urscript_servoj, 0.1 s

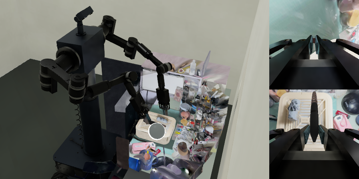R joints -12 69 -85 53 74 70, 522 -132 117, 48 -1 -88, -1 -100 0, 25. L joints 14 99 -24 97 -62 89, 596 63 36, 23 -17 -96, 80 -52 28, 7. Camera 918 -1470 1321, -28 78 -56, 94 34 0
servoj([-0.2058, 1.2111, -1.4784, 0.9186, 1.2944, 1.2289]) # right
rq_move(181) # right
servoj([0.2400, 1.7310, -0.4246, 1.6953, -1.0842, 1.5614]) # left
rq_move(235) # left

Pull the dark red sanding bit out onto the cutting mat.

servoj([-0.2168, 1.2096, -1.4776, 0.9070, 1.2852, 1.2307]) # right
rq_move(255) # right
servoj([0.2451, 1.7378, -0.4139, 1.6979, -1.0800, 1.5726]) # left
rq_move(255) # left
